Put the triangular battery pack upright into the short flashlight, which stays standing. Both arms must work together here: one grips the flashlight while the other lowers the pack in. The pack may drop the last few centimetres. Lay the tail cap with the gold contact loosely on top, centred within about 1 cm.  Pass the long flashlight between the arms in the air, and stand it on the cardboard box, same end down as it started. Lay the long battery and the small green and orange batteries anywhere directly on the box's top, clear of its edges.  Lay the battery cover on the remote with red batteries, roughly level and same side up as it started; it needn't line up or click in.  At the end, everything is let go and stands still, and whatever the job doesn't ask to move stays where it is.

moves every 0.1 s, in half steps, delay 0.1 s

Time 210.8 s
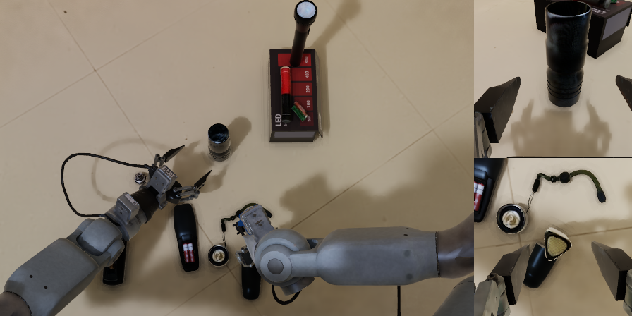C575 R513837292489597520586499551059e607731276 L483840344564534569574500432084e401748240

R502512496 L504502504
R504514498 L504502504
R504516498 L505500507
R504516496 L505500507
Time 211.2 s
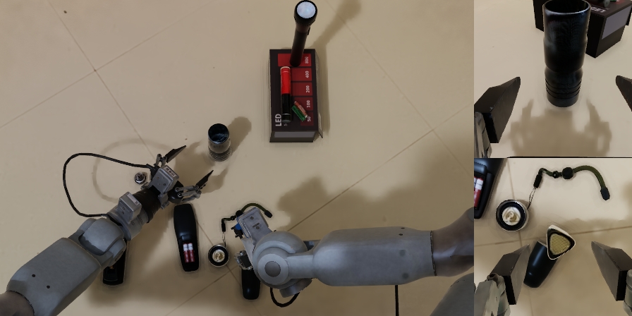C575 R513839292489597520586499551059e606731277 L484841344564534569574500432084e402749240

R502518496 L505502509e511510495
R502516496e495496509 L505502509e511510495
R504510496e497494510 L502502504
R504504502
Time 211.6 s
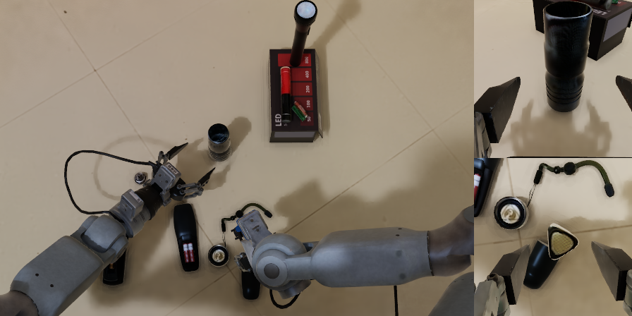C575 R513841291489597520586499551059e605732277 L484841346564534569574500432084e403750240

hold
hold
R504502498
R504502498
hold
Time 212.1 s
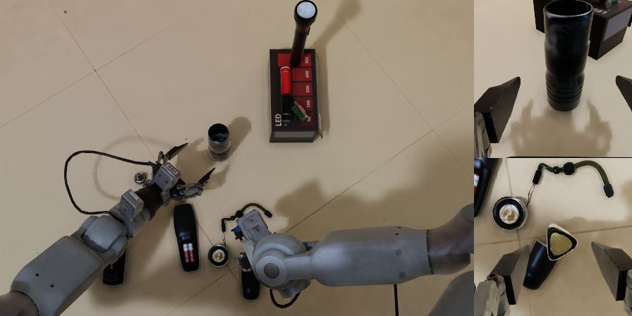C575 R513842291489597520586499551059e605731278 L484841346564534569574500432084e404751240

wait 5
R500508502 L511506511
R500514502 L523514525
R500516500 L526514533
R498516498 L520512535
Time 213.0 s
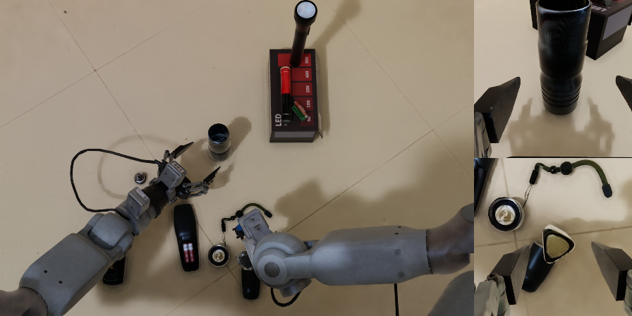C575 R514844292490597520586498551059e605732278 L489844348564534569573499432084e408752242

R498516498 L513510530
R498514498 L513508526
R498508496 L504502517
R496508496 L504500517
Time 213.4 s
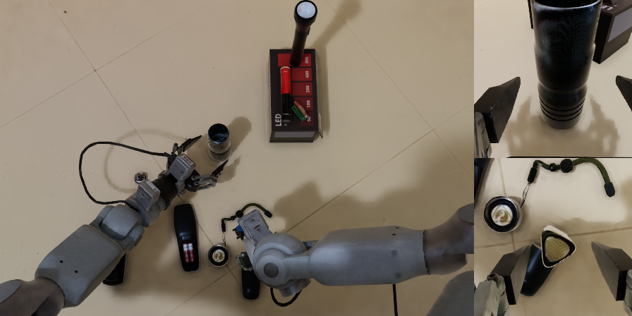C575 R514846292490597520586498551059e604733278 L492846352564534569573499432084e414754246

R496510498 L504502519
R498508496 L506498515e518508502
R498506496 L503500512e514508500
R496508496 L503504512
